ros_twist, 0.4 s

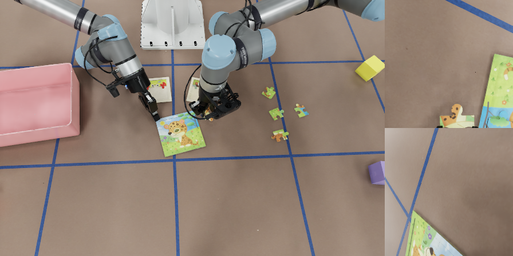R 444 -68 18, 60 38 -71, -60 -37 -71, 0. L 441 109 47, 0 0 -100, 44 -90 0, 38. Camera 849 2 815, -41 6 -91, 6 100 4

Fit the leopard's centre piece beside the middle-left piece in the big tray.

right_twist: {linear: {x: 0.000, y: 0.000, z: 0.000}, angular: {x: 0.00, y: 0.00, z: 0.00}}
right_gripper: {position: 0.000}
left_twist: {linear: {x: 0.069, y: -0.118, z: -0.014}, angular: {x: 0.00, y: 0.00, z: -0.27}}
left_gripper: {position: 0.000}
